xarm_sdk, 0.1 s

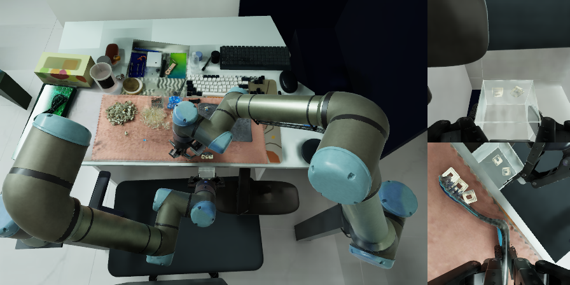R 257 80 24, 1 14 -99, -75 66 9, 11. L 177 -15 -52, 64 -4 -77, 6 100 0, 64. Camera -164 -25 1031, 41 -2 -91, -4 -100 0
right.set_servo_cartesian([257.3, 79.7, 24.1, 174.9, 6.2, -132.1])
right.set_gripper_position(108)
left.set_servo_cartesian([176.9, -15.2, -51.6, -179.7, 39.8, 176.6])
left.set_gripper_position(622)

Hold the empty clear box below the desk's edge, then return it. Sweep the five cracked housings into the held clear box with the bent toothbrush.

right.set_servo_cartesian([255.7, 79.6, 24.6, 174.9, 6.2, -132.8])
right.set_gripper_position(0)
left.set_servo_cartesian([177.0, -15.2, -51.6, -179.7, 39.8, 176.7])
left.set_gripper_position(422)
